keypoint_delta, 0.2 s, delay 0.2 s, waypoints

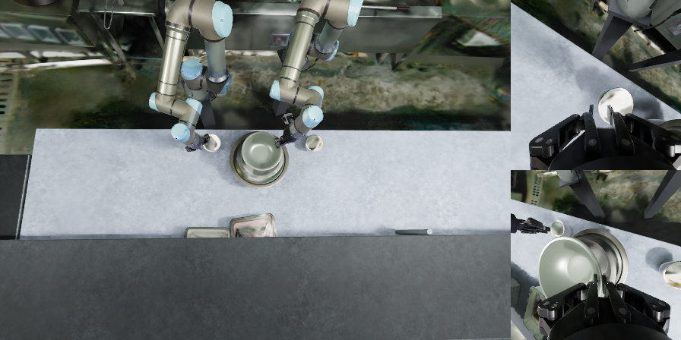R 174 1351 409, -33 94 -12, 88 35 33, 11. L -213 1493 443, 18 98 10, 84 -21 50, 31. Camera 1600, 4 98 21, 100 -4 0

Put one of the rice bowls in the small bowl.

R488547494530513514512501507 L508534503496501499504499503
